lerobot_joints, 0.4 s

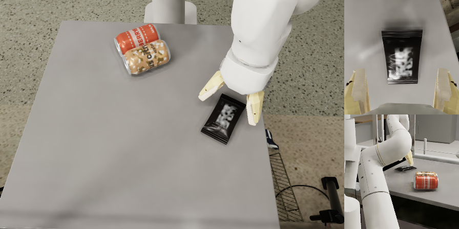R joints 50 51 -33 30 14 94 -118, 760 165 47, 16 -7 -99, 50 87 2, 110. Camera 1021 39 523, -45 -1 -89, -2 100 1
{"j1.pos": 49.8, "j2.pos": 50.7, "j3.pos": -33.4, "j4.pos": 29.8, "j5.pos": 13.7, "j6.pos": 94.2, "j7.pos": -117.5, "grip.pos": 67}

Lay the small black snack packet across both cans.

{"j1.pos": 50.0, "j2.pos": 50.7, "j3.pos": -33.1, "j4.pos": 30.3, "j5.pos": 13.4, "j6.pos": 93.9, "j7.pos": -118.4, "grip.pos": 66}
